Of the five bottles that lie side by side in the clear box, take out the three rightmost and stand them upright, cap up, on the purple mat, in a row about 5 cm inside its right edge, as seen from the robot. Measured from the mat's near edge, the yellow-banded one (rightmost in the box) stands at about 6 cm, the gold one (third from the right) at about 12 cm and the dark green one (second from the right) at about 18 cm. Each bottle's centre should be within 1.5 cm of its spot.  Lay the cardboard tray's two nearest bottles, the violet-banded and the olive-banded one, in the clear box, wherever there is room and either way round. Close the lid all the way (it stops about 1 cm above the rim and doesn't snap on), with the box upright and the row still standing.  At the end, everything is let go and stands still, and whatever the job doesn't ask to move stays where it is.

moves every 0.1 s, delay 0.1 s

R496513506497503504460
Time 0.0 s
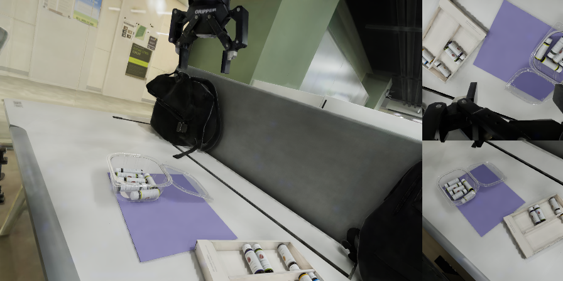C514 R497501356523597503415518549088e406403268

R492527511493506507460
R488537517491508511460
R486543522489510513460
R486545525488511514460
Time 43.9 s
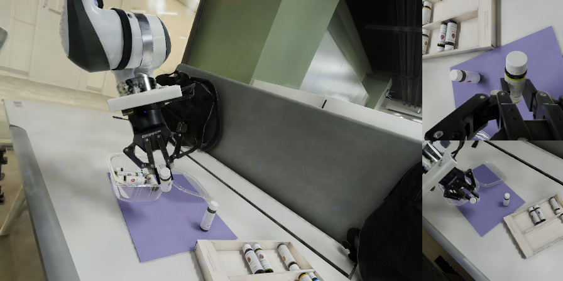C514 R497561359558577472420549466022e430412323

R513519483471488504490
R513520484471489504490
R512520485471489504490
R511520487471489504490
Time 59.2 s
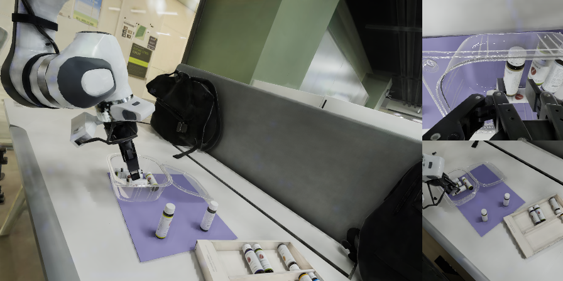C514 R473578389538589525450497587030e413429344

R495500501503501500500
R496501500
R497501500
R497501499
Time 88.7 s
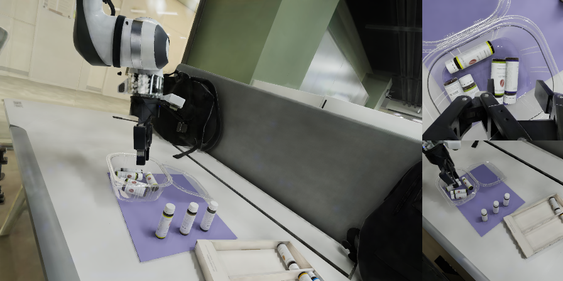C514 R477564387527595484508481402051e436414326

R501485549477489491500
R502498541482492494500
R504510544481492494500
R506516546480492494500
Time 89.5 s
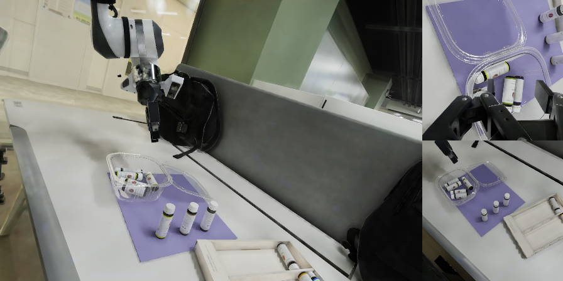C514 R478556408547580462516450415051e430427342

R504525544482492494500
R506529545480492494500
R506527538482493495500
R507532537482494495500
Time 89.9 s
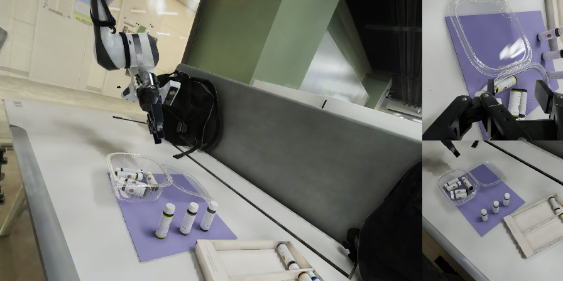C514 R480559418556569455517437424051e428441352

R508534532483494495500
R510533530483494495500
R507528523486495496500
R506528516488496497500
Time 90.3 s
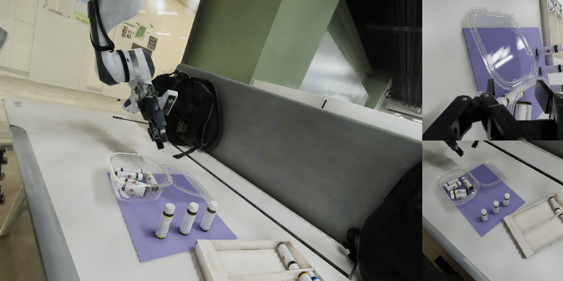C514 R483565426563559450517427434051e427459360

R506526510489496498500
R506523506489496498500
R505521503489497499500
R503520501490497499500
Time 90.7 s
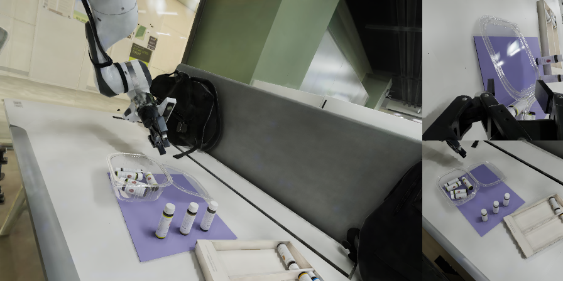C514 R485570430567553448515422440051e426472363

R502519500491498500500
R502519500491498500500
R502518499491498500500
R501517499492498500500
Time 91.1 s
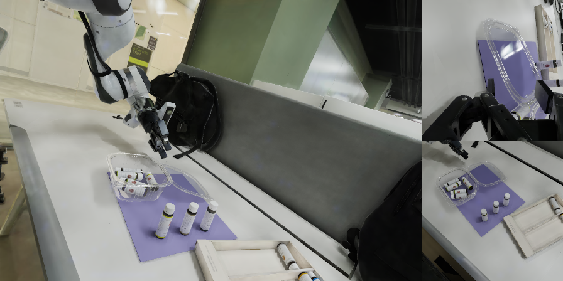C514 R487572430569549447515419444051e426479364

R499515498493498501500
R497513497494499501500
R496510496494499502500
R496509496494500502500
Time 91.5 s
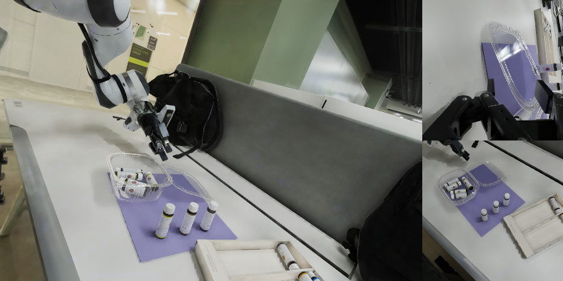C514 R488574431571547447514417446051e426484364

R496509495495500502500
R496509496496500502500
R496508498
R497504499
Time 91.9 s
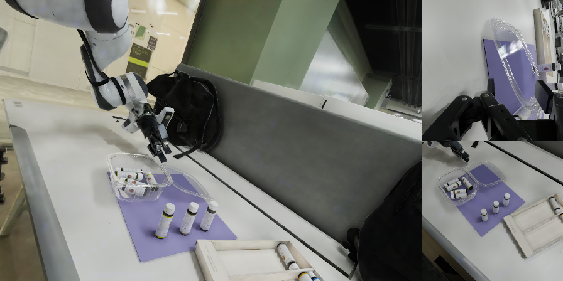C514 R488576430571545446515415449051e425487364

R498500501
R499498500
R499498500
hold
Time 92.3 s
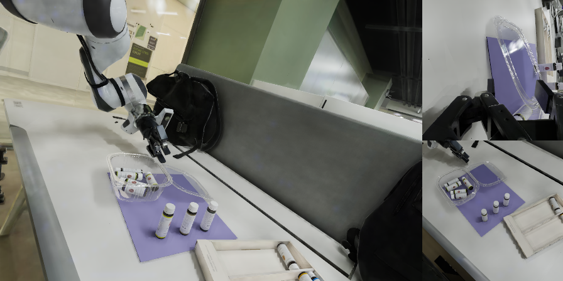C514 R487577430570545445516415450051e425489363

hold
hold
hold
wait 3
R510506491500500500479
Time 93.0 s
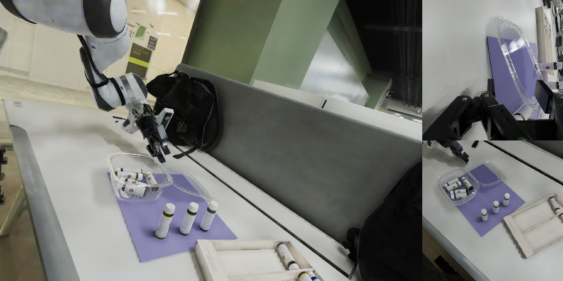C514 R487577430570546445516415450051e426489363

R520512484500500500479
R523515482500500500482
R524515484502500500491
R517510489
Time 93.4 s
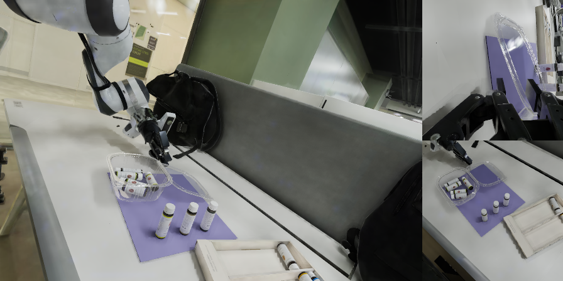C514 R491579426570544444516414452030e427488363

R511506494503499500500
R507498499507500493500
R506492503512502486500
R506487506515503480500
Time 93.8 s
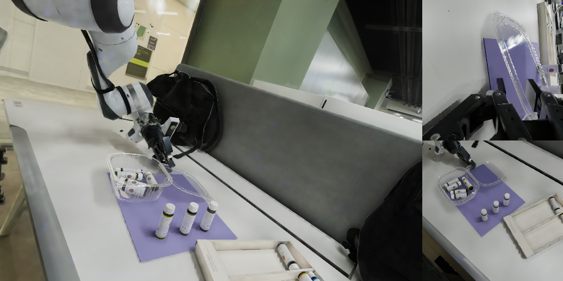C514 R495581423569544443513415450030e428486363

R505485507517504477500
R504483507518505476500
R503482505518506476500
R503481503518507476500
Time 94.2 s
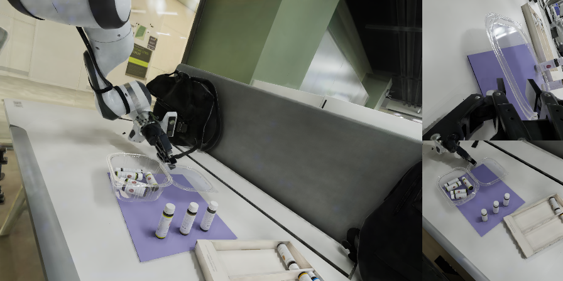C514 R496577424573539444494422437030e426486364

R502481502518508477500
R500482502518510478500
R499482502519511479500
R496484503520511480500
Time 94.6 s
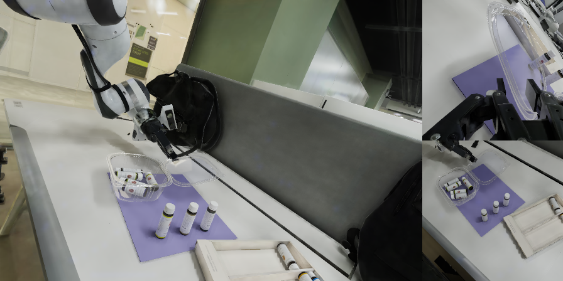C514 R496571424575533443473436428030e424486364

R495487502521512481500
R492489501522513482500
R491490500522513483500
R490491499523514483500
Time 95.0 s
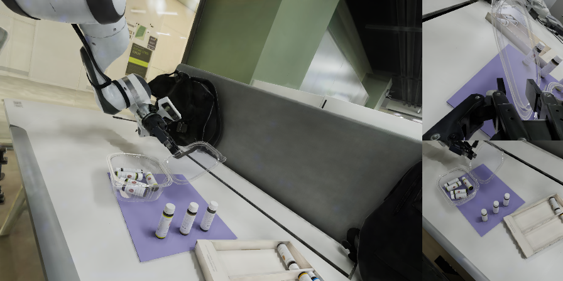C514 R495566423573531439454457423030e424485364

R489491498523514484500
R488490497523514485500
R487489496523515485500
R485489495522515486500
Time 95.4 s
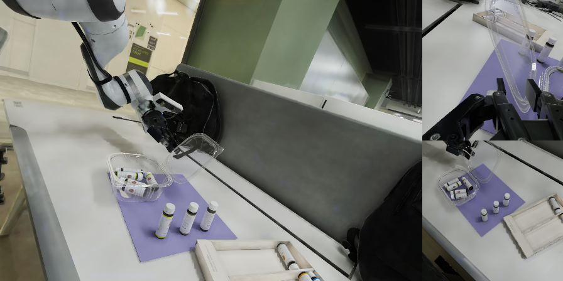C514 R493564422569533436439481423030e423484364

R485490492522516486500
R484491491522516486500
R484492489522516486500
R483493488521516486500
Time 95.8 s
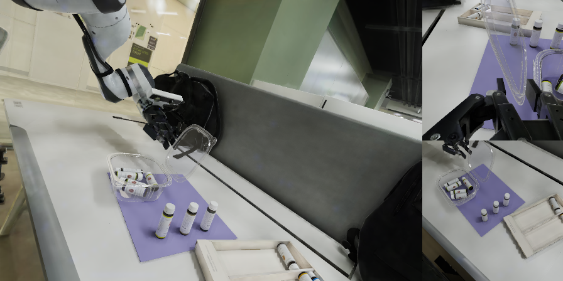C514 R489561421564539433426504432030e423480364

R483495487521516486500
R483498488521516486500
R484500489521516485500
R485503489521516485500
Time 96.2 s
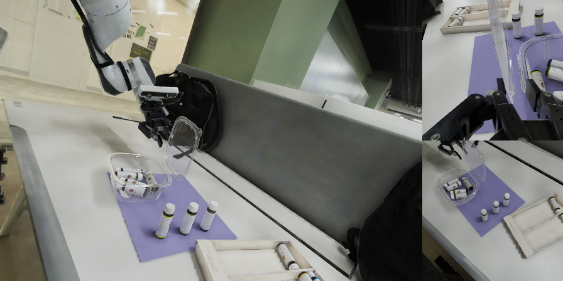C514 R484560418557543431418526448030e422474364

R485504489520516485500
R486506490520517484500
R486507490519517483500
R487509491518517483500
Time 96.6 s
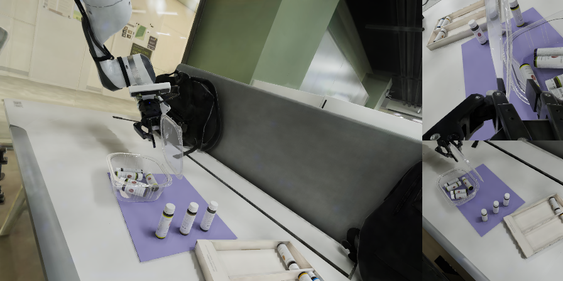C514 R480560414552548429416545469030e420470363

R487510491517517482500
R488511492517517482500
R489512493516517481500
R490513494516516480500
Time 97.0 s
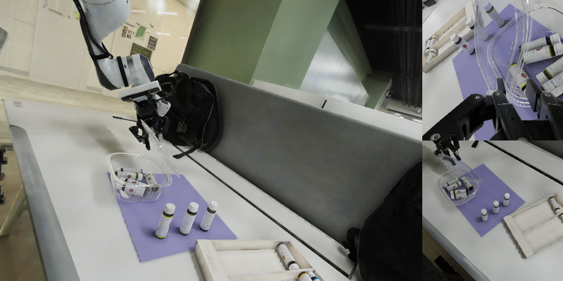C514 R476563411547550427421561491030e419468363

R491514495516516480500
R493511500512511485500
R495506504508506490500
R493499513505502494500
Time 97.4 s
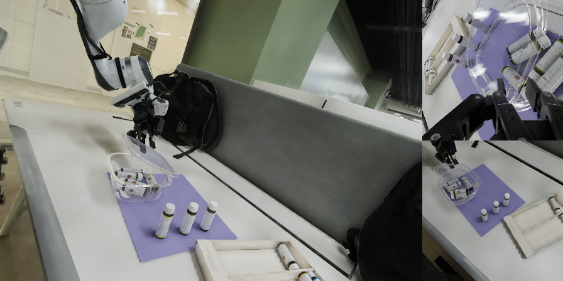C514 R473565409543551426432573510030e418468363

R490493520504501496500
R488490524503500496500
R487488526502500497500
R491495520501500497500
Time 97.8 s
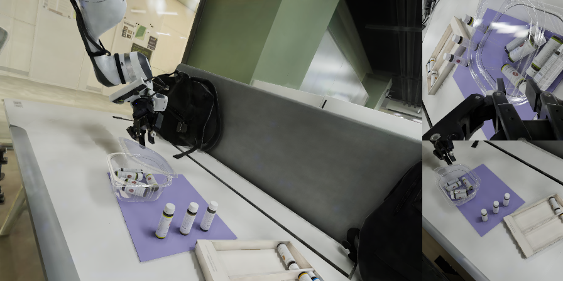C514 R471562413544552427434574513030e417468363

R495502514501500497500
R499506509
R500508506
R501506505
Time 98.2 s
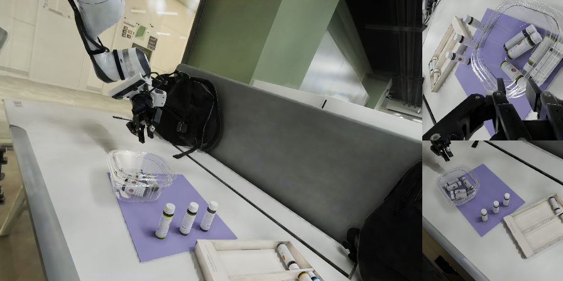C514 R469560416544552427434574513030e417471363

R501505505
R501504505
R502503504
R502501502
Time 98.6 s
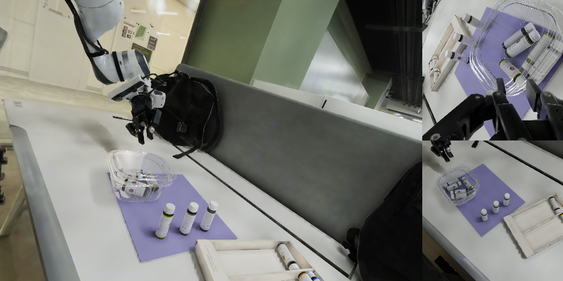C514 R469562417545552427435575513030e417473363

hold
hold
hold
hold
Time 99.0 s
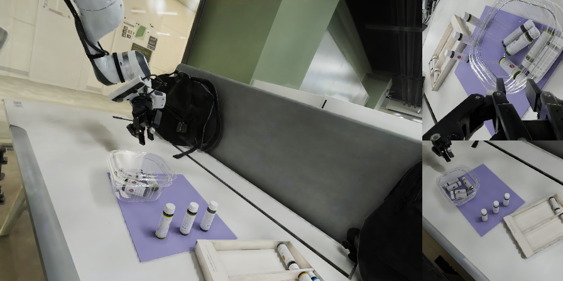C514 R469562417545552427436575514030e418475364

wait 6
R491486512500500500540
R485477522500500500540
R484476525500499500540
R484470530500498501540
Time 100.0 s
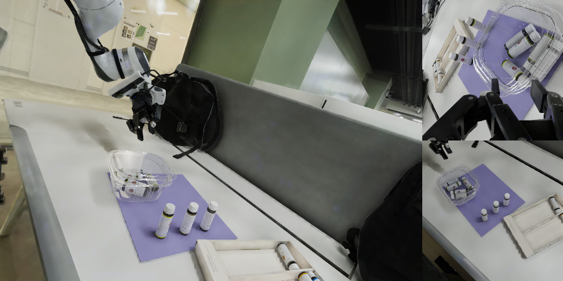C514 R467557419544551426437576514046e418476364

R486465529503495502537
R492476522503495503528
R497488515502496502519
R501498508500496502511e507522499
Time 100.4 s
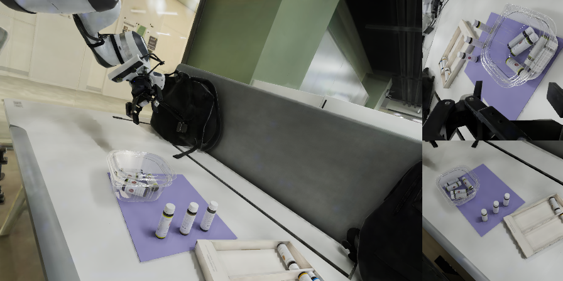C514 R462546426545553428437576516081e420483364

R503505504499497502500
R503508503499497502500
R503508502499498502500
R502505502
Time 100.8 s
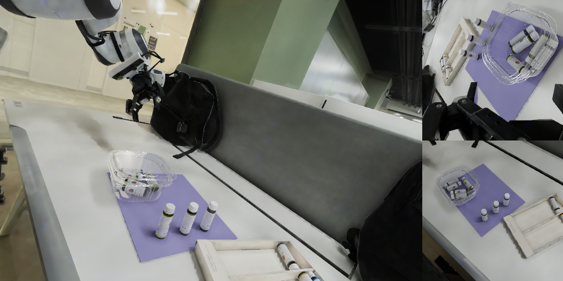C514 R462546427546553429436576515087e421486364

R500502502
R498499503
R498497502
R499497501
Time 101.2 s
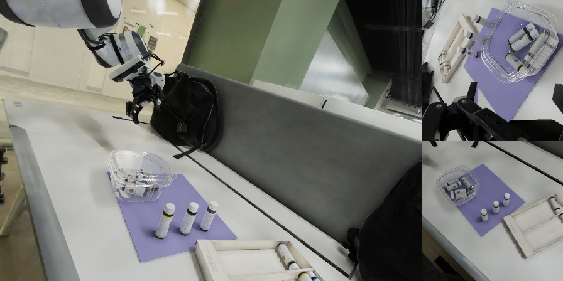C514 R463547427546553429435575514087e422489364

hold
hold
hold
hold
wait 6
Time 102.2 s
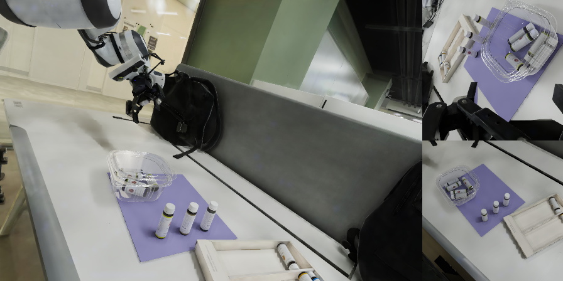C514 R462547427546553429435575514087e422489364

hold
hold
R499498501
R499498501
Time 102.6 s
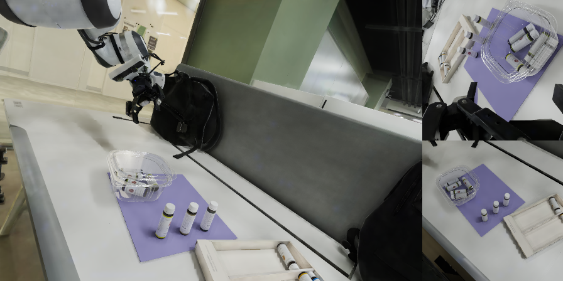C514 R463547427546553429435575514087e422489364

done
